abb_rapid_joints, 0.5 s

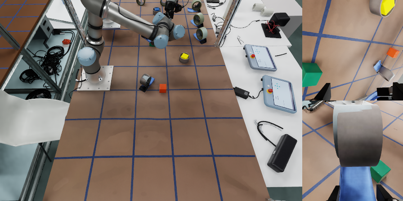R joints 84 -72 98 -79 -59 207, 451 -145 174, -47 58 -67, 73 68 9, 54. L joints -94 -113 -95 -75 45 -15, 548 11 190, -20 -70 -68, 37 -70 61, 88. Camera 430 -1154 989, -1 50 -86, 100 0 -1
T_ROB_R: MoveAbsJ [84.0,-71.8,98.2,-78.7,-58.5,207.3], vmax, fine, tool0;
T_ROB_R: g_MoveTo 54.3;
T_ROB_L: MoveAbsJ [-93.9,-112.9,-95.0,-74.9,44.9,-15.2], vmax, fine, tool0;
T_ROB_L: g_MoveTo 88.4;

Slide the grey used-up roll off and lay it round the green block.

T_ROB_R: g_MoveTo 14.3;
T_ROB_L: MoveAbsJ [-101.2,-107.2,-94.5,-94.6,38.7,-23.1], vmax, fine, tool0;
